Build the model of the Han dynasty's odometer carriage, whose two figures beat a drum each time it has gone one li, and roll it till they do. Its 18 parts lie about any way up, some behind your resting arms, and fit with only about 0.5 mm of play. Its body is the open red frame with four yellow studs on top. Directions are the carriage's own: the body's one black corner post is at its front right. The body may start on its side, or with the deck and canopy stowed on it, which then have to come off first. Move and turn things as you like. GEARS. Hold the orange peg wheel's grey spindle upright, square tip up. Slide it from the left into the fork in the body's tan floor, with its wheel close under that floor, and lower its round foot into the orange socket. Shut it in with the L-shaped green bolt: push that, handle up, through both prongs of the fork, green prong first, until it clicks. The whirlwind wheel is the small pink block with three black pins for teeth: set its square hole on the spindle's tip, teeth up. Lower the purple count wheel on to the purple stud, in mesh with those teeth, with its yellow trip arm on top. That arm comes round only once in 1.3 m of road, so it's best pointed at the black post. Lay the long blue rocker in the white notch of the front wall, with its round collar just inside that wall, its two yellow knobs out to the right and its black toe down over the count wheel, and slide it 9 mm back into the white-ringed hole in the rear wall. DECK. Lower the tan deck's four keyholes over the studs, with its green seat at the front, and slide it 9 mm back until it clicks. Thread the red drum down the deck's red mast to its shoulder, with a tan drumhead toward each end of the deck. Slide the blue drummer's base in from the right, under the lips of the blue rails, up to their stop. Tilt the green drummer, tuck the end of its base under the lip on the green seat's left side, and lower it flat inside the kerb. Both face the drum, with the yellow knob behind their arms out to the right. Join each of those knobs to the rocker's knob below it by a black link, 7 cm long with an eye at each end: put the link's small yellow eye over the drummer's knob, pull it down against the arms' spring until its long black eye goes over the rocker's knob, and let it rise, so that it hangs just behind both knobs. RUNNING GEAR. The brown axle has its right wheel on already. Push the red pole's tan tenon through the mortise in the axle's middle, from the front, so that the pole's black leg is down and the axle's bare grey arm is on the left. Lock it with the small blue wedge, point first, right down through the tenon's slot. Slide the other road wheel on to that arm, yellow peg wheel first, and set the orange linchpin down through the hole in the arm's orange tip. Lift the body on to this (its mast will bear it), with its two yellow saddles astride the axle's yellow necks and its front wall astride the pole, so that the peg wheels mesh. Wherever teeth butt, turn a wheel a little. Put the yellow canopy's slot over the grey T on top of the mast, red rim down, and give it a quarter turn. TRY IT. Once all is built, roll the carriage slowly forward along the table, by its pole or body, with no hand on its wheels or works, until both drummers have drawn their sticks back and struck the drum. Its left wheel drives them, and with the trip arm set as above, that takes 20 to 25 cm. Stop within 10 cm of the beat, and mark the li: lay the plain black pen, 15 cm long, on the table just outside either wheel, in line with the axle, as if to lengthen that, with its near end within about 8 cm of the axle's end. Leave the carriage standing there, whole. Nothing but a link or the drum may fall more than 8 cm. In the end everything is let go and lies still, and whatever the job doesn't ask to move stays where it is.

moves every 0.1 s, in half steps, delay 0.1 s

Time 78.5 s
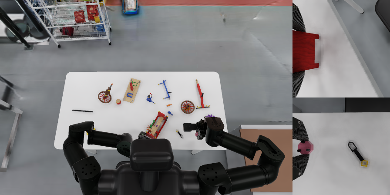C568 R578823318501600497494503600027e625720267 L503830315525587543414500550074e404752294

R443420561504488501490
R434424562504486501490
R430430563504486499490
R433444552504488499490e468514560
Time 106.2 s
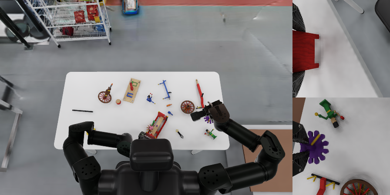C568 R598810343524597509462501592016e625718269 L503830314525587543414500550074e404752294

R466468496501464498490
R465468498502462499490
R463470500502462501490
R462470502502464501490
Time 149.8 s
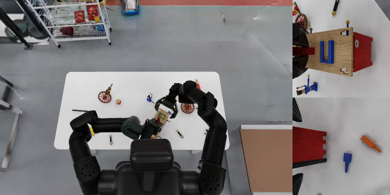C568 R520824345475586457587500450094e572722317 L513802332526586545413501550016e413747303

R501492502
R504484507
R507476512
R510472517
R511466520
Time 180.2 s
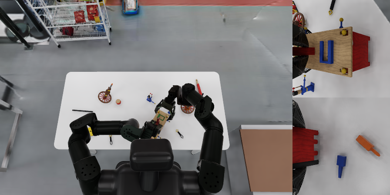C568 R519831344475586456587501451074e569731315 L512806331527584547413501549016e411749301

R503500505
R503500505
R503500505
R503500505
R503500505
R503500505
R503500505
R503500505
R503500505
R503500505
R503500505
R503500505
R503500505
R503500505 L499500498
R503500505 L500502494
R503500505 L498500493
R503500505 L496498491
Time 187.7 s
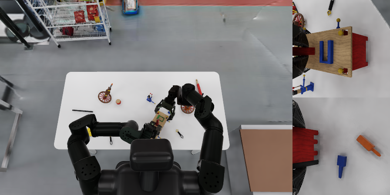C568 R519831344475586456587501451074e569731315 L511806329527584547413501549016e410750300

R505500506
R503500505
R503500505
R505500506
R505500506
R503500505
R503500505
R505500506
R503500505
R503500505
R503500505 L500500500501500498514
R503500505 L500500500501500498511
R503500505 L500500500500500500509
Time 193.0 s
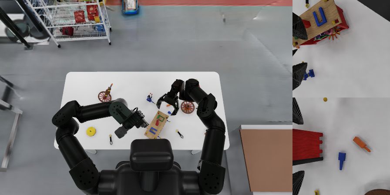C568 R523822349475586456587500451087e570727316 L488792334519595527437491577047e402724307

L462508545496516513500
L463510543496516513500
L458514546493522517500
L464510544494516513500
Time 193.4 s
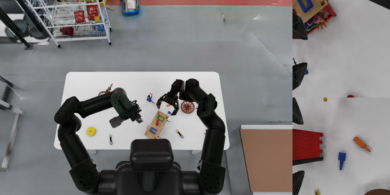C568 R523822349475586456587500451087e570727316 L479795342512597520450489586047e406721310

L467512543494516513500e518468516
L458520544491520516500e514440517
L456512544495520517500
L451516546495522517500e514444510
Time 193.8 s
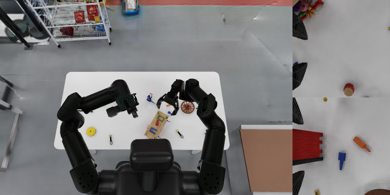C568 R523822349475586456587500451087e570727316 L471799351504599513463489592047e410715313

L451520548493524519500
L455520539493520517500
L453522541495520517500
L449526548494522519500e537446510
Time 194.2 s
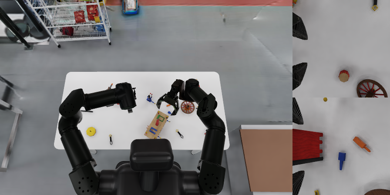C568 R523822349475586456587500451087e570727316 L465802358497600508477491597047e413706315

L453522541495518517500e537456510
L450524544495518517500
L449530546493520519500
L456528537493518517500
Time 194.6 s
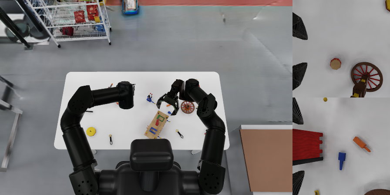C568 R523822349475586456587500451087e570727316 L456808367487599504493495600047e419699316

L463526533496514513500
L469524529497512512500
L475524522497512510500
L479522517498510508500
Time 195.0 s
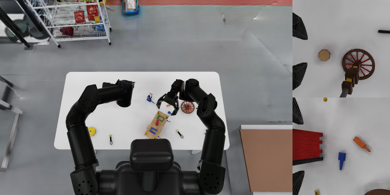C568 R523822349475586456587500451087e570727316 L449813373478597503505498600047e425701318

L487514509496506505500
L492514506
L494514507499502502500
L493516504
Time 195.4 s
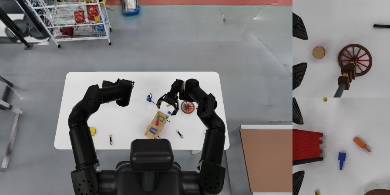C568 R523822349475586456587500451087e570727316 L446816375476597502507500600047e426703318

L495514503499502502500e496522501
L494514505499504504500e496524501
L497516503
L499510504
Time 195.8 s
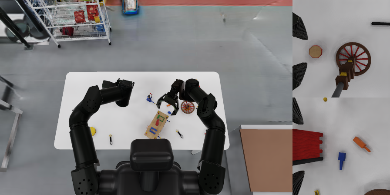C568 R523822349475586456587500451087e570727316 L445818376474597502509501600047e426706319

L502504501
hold
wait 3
L499514502
L495526503
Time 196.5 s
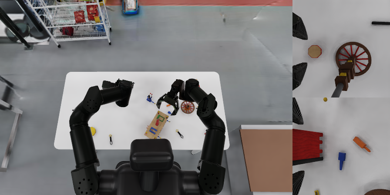C568 R523822349475586456587500451087e570727316 L445819376474597502509501600047e426707319

L493536502
L491540502
L494528500
L492524500
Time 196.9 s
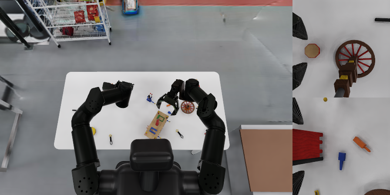C568 R523822349475586456587500451087e570727316 L444826376474597501509501600047e427712319

L493522504
L494524500
L496514501e492518498
L498512501e490518497
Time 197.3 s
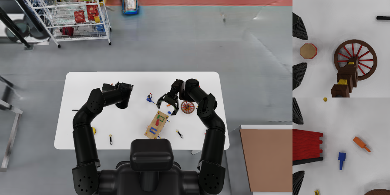C568 R523822349475586456587500451087e570727316 L443830377474596502510501599047e427715319

L496514499
L494514498
L494510500
L496510501
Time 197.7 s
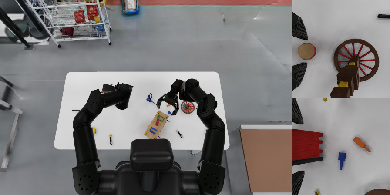C568 R523822349475586456587500451087e570727316 L442832376474597501510501600047e427718318

L495512503
L498508501502500501460
L499502502502502501460
L500500500500502500462
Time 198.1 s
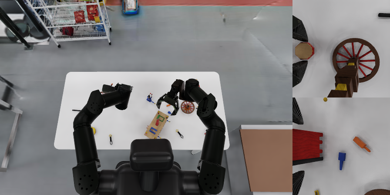C568 R523822349475586456587500451087e570727316 L442834376474596502510500600036e427719318

L500500500500500500468
L498500499500500500468
L498500499500500500468
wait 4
R504482509 L498496501
R509462519 L498490501
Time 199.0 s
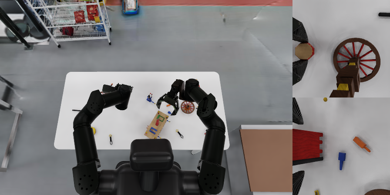C568 R523821349475586456587500451087e571726316 L442834376474596502510500599033e427719318

R509442527500504500500 L500484500
R508434529498506499500 L502480501
R505438526498506499500 L502480501
R495432524495518496462 L502468499501498498490
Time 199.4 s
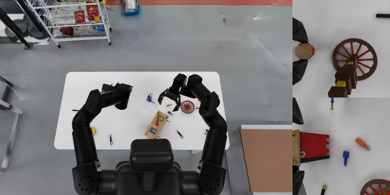C568 R525810354475586455586499449087e572721317 L442831377474596502510500599033e425716318

R488420519490530493462 L504456493503496497490
R478424510488534492467 L517442486512488489490
R475442501488534492483e511432499 L528436477517482484490
R471456494486534492500e504438499 L535436464518480480490
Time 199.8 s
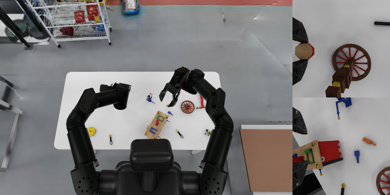C568 R521795357468583455573491432052e576711317 L442822374478597506503495600033e419711317

R475464493486532490500 L545442461519482478490
R481482493491518495500 L531466473510490486490
R482484491491520493500 L534470470513488485490
R472482488488530492500 L536466460518480482490
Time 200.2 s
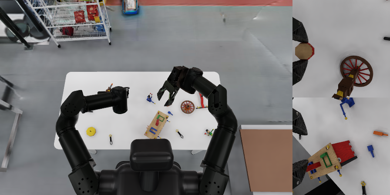C568 R516789356463581455557481420050e577702317 L448813368488598515490484598033e408709312

R461476485488534492500 L545460451519480478490
R461482483488534492500 L551462452519480476490
R462484479486532492500 L547466451519478476490
R462486481486534492500e488466497 L549468452520478474490e475556470
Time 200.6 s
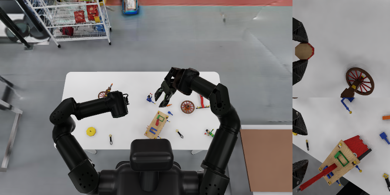C568 R508785353456579457535471411050e577696316 L455806359497596528472472592033e400719307

R456488479486534492500e486470498 L546466455522476475490
R459494478486532490500 L545466451522474475490
R457496477486532490500 L547468447522472475490
R455496477488532492500 L540472447522472475490e462502466
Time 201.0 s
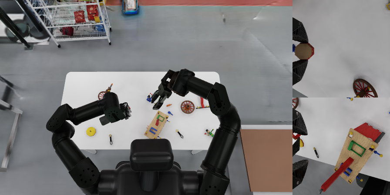C568 R500783349451578461509460409050e575691315 L464800351506590542454465582033e395727301

R453500474488534492500 L538482448519478478490e470508468
R453504474486534492500 L537484452520480481490
R455508475487528494500 L539490457518480480490
R462512479489522495500 L536496462516482482490
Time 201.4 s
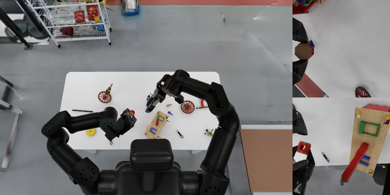C568 R490783345446577467484452414050e573689316 L471795343511581558435462565033e389731295

R478514483493514496500 L524500474510488488490
R483514487497508497500 L518504480507492490490
R487516488497506497500 L517504492507492490490
R485516487e498520506 L515506490505492491490
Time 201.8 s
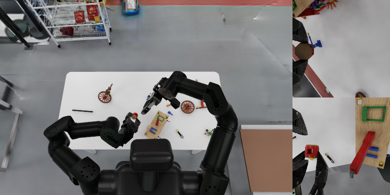C568 R486785342444577469474449418050e571690316 L476794339512575565426463556033e389736291

R488514490e501520504 L512504495506492493490
R493508496 L511506497503496497490
R500506500 L510510501501498498490
R501504502 L508510509503498497490
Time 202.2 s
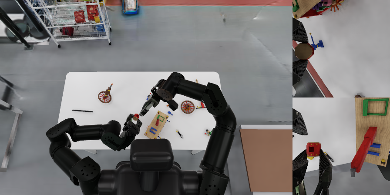C568 R484787341444577469474448419050e571693317 L478795338512572568422464551033e390740290

R502504501 L509512507
L506510502
L506504502
hold
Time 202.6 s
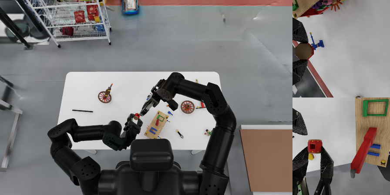C568 R484787341444577469474448419050e571693317 L479797339512571569421464550033e390741290

hold
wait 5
R492512498500502500500
R487522494
R481528488
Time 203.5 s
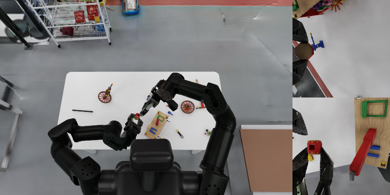C568 R483789341445578470473449419050e571694317 L479797339512571569421465550033e391741290

R481524488
R484520491
R491512495
R491510495
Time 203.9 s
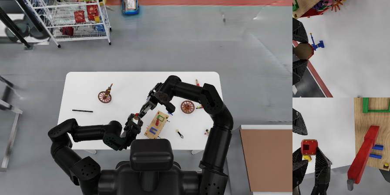C568 R480794339445577469473448419050e569697318 L479797339512571569421465550033e391741290

R490510497
R489510495e499520502
R490510497e501522502
R490508497
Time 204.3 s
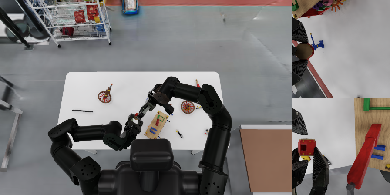C568 R479796338445577469473448419050e568699319 L479797339512571569421465550033e391741290

R492510498
R494506498
R496502499500502500460
R498498501500502500460
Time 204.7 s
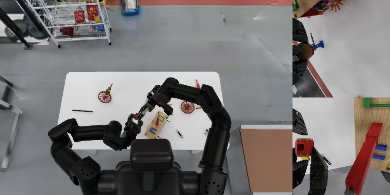C568 R478798337445577469473448419047e568701319 L479797339512571569421465550033e391741290

R498498499498500501460
R499498502499500502467
R498498501500500500467
R498498499500500500467
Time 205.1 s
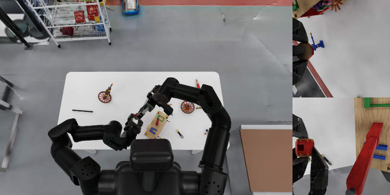C568 R478798337444577469472448419035e568701319 L479797339512571569421465550033e391741290

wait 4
L500500500501498498514
L500500500501498498509
L498500499500500500507
hold
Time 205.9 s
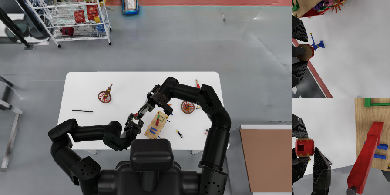C568 R477797337444577469472448419035e568701319 L479797339513571569421465550041e391742290

hold
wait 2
L499494496
L499490489
L498484487
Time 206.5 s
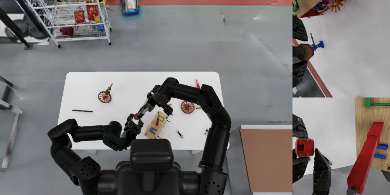C568 R477797337444577469472448419035e568701319 L479796338512571569421465550041e390741290

L496480484
L497476480
L496474478
L495472474
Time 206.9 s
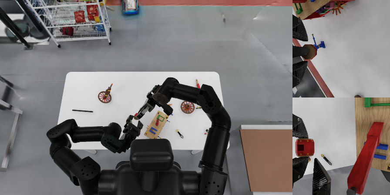C568 R477797337444577469472448419035e568701319 L478793334512571569421465550041e390740289

L495468474
L498480485
L499492498
hold
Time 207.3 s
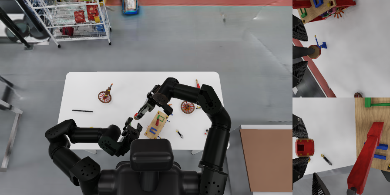C568 R477797337444577469472448419035e568701319 L478788330513571569421465550041e389739289

hold
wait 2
R510482503501500498490 L488488490
R517462505502500494490 L476476481
R530444504508502488490 L456486494
